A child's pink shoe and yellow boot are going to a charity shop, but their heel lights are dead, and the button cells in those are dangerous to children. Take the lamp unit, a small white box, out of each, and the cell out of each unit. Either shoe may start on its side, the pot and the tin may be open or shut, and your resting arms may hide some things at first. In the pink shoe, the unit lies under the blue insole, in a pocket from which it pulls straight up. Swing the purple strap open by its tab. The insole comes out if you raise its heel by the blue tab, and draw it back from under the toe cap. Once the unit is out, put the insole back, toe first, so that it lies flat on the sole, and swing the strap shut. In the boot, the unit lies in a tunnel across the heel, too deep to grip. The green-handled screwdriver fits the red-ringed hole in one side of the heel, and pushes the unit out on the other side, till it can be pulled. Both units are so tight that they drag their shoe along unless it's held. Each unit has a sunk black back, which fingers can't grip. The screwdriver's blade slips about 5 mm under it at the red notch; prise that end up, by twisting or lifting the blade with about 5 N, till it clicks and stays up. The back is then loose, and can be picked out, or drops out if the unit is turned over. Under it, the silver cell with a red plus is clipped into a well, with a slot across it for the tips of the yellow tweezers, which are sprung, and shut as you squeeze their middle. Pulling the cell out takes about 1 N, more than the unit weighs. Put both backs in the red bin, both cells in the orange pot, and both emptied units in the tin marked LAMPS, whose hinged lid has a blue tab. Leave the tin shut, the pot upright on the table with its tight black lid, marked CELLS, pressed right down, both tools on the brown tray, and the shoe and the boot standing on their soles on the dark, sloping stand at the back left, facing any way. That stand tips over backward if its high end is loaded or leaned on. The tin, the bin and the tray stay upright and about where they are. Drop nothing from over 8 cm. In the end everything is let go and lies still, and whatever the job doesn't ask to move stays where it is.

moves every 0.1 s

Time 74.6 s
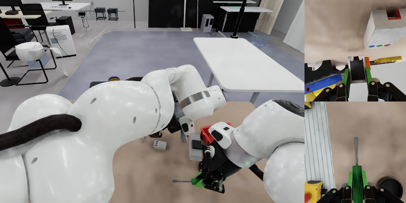C538 R540638317464593503509500600019e641524246 L491640372423564507491500400034e462558289

L503493482499500478490
L503494479498500474490
L503496477498500472490
L502498478498500473490
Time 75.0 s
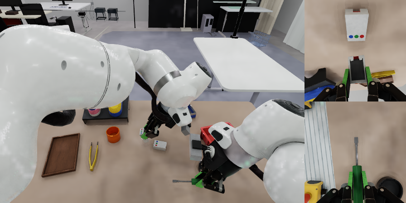C538 R540638317464593503509500600019e641524246 L493636364453588504492500400034e445536282

L504503478498501473490
L505503478498501473490
L505502478498500473490
L506502477498500472490
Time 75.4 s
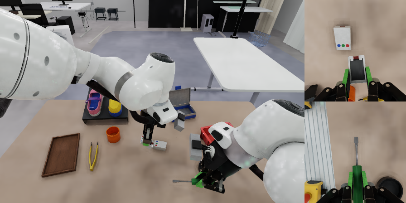C538 R540638317464593503509500600019e641523246 L496636355491600501492500400034e426523274

L506505477498500472490
L505508478498501472490
R498501504497500500490 L506512478498501473490
R497502507493501500490 L508515479498500473490
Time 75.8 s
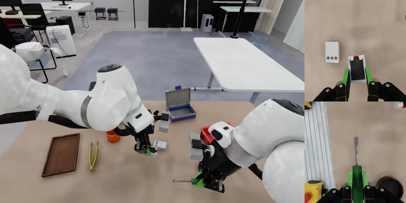C538 R540639317464593501510503599019e640523249 L499640346531595497492500400034e414519268

R492504517484503500490 L507518481498500475490
R488505524478504499490 L507517484498501478490
R490502519486502499490 L505511490500501486490
R489502520485502499490 L503510496501500493490
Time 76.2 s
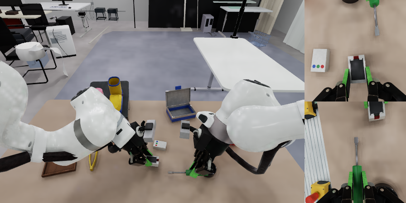C538 R536640324465591480516527595019e625519263 L500646341554584495491500400034e414519268

R490505519477505499490 L503510497500500496490
R488506534473504497490 L502512498500500497490
R485504533478502496490 L501510499
R489504515487501498490 L502503500
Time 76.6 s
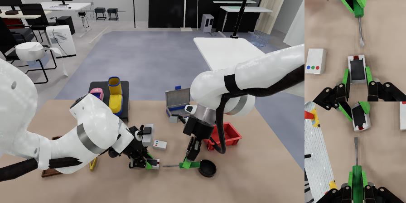C538 R532642334467582453523555580019e594519274 L501650340557582495492500400034e416520269

R497501512493501500490
R498497508493502501490
R499499507495501500490
R498504504
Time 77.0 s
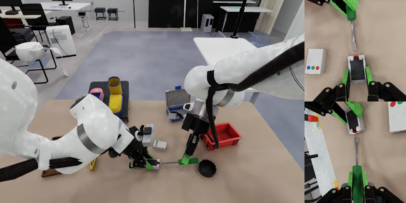C538 R532642337467578447524562575019e581523277 L501650340557582496492500400034e416520269

R497500500
R500499502
R502501502
hold
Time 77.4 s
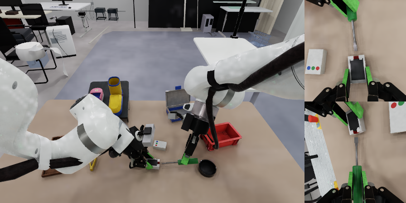C538 R531642337466578447524562575019e581523277 L501650340557582496492500400034e417520269

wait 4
R496500500
R492500500
R490501501
R492502502
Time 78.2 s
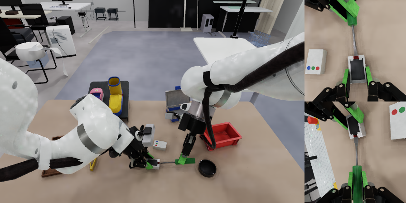C538 R529643337467578448524561575019e581523276 L501650340557582496492500400034e417520269

R496503501506499501490
R499503500513497502490
R501505498522496503490
R502506498528495504490
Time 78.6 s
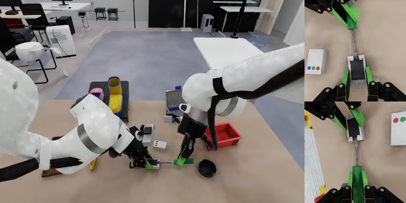C538 R528645338467588465517542589019e592519273 L501650340557582496492501400034e417520270

R502507498530495504490
R502507498530495504490
R503507499523497503490
R502505498517498502490
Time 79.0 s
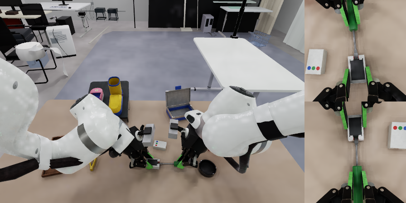C538 R528647338463593499510505599019e614518271 L501650340557582496492501400034e417520270

R499502499508499500490
R496501499
R495500500
R495501500
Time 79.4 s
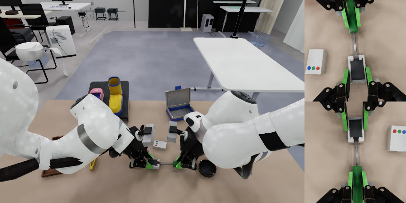C538 R527647338463593503509501600019e614517270 L501650340557582496492501400034e417520270

R498500499496500500490
R499499499493501499490
R500497500485502498490
R499495500479503497490
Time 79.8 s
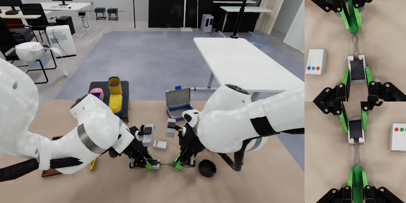C538 R527647337464593494512512599019e612517271 L501650340557582496492501400034e417520270

R498494501473504497490
R497494501472505497490
R496494502472505497490
R495494502471506497490
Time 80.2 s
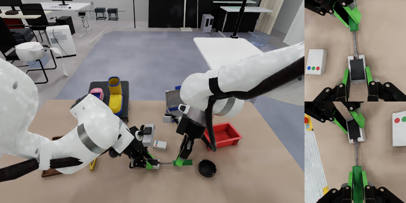C538 R527644337467583455523553581019e584522274 L501650340557582496492501400034e417520270

R496494501473507497490
R496495501475507497490e464528531
R497496501483505498490
R498498502490503499490
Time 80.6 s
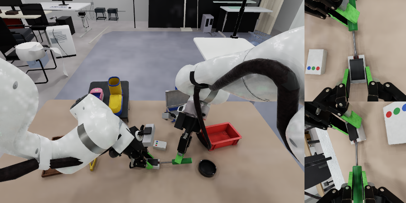C538 R526643338465567434531575559019e568531283 L501650340557582496492501400034e417520270

R499499500501500500490
R499500499508498501490
R502501498514496502490
R504502498517495503490
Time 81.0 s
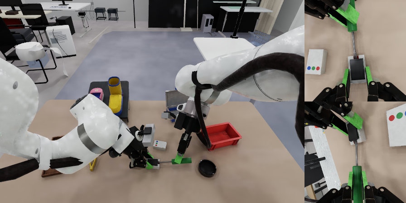C538 R526643338466574442527566570019e572528280 L501650340557582496492501400034e417520270

R507501498513496502490
R511500498508498501490
R514498499501500500490
R513497498496502500490
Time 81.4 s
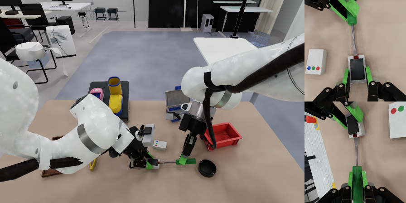C538 R530643337467579448524560576019e579523276 L501650340557582496492501400034e417520270

R507498499496501500490
R502499501
R497499499e504499501
R498500499
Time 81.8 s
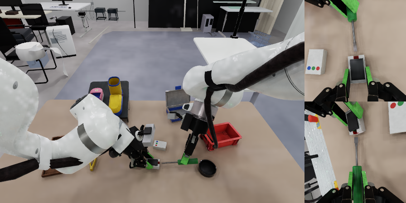C538 R531642337467578446525562574019e579524277 L501650340557582496492501400034e417520270

R500499500
hold
hold
hold
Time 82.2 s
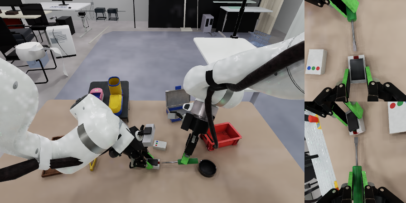C538 R531642337466577446525562574019e580524277 L501650340557582496492501400034e417520270

hold
hold
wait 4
R505500498504499500490 L500501499499500500514
R509499497508499501490 L500500499499500500513
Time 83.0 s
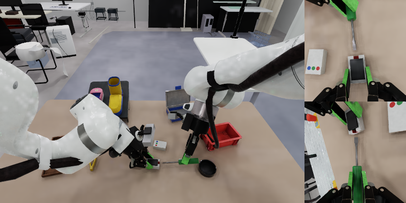C538 R532642337467580449524559577019e586522276 L501650340557582495492500400037e417520270

R517496491516498504490 L500500499499500500513
R524496489519497504490 L500499500500500500506
R517497489514498503490 L500496501
R521497489517497503490 L497490501
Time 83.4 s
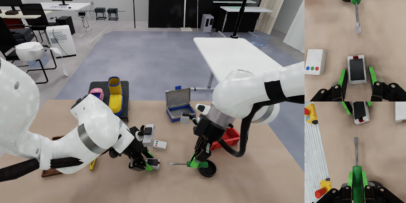C538 R540640334464587468518540590019e621519270 L501650340557582495492500400047e416520270

R527499491524495501490 L495483501
R528496484527496503490 L497480508499502496500
R533497483525496502490 L501484515498504492500
R523500492517497499490 L507491531497505485500
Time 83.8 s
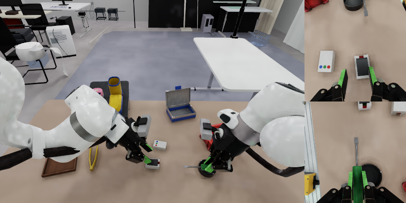C538 R552639329463593499510506599019e643524252 L500643345563577492488499401047e414520270

R511500493510498499490 L513495540497506480500
R504500498503499500490 L514499543498506479500
R502501500 L513500539498505481500
R501502499 L510501525499503488500
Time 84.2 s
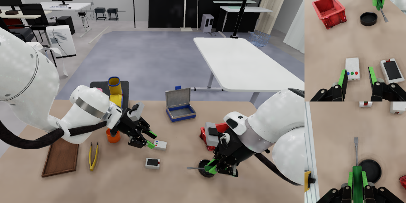C538 R553638328463593504509499600019e646526245 L505642360581557484480499402047e425526283

R500502499 L505504515499502493500
R500502499 L503501504500501497500
R500502499 L502498502
hold
